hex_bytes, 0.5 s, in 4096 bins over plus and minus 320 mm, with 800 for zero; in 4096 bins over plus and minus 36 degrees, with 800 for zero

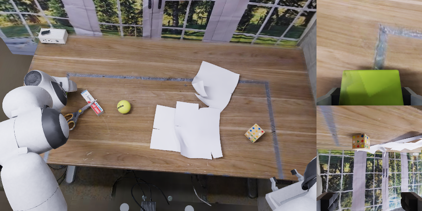R 484 988 179, -32 0 95, -95 0 -32, 76. L -484 1086 604, -4 94 34, 99 0 13, 57. Camera 1128, 0 90 44, 100 0 0

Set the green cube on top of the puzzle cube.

8008008008008008000167FB8007FF7FC8008085AE
